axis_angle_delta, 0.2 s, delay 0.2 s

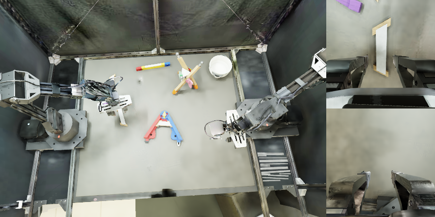R -94 -275 126, -2 17 -99, 100 9 0, 33. L 62 208 52, 0 0 -100, 26 -97 0, 38. Camera -283 1 1022, 34 -1 -94, -5 -100 -1

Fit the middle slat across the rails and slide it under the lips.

right position: 0.0 0.0 0.0; gripper: 3.4
left position: 0.0 -0.1 -2.3; rotation: 0.71 0.70 0.02 0.8; gripper: 3.8
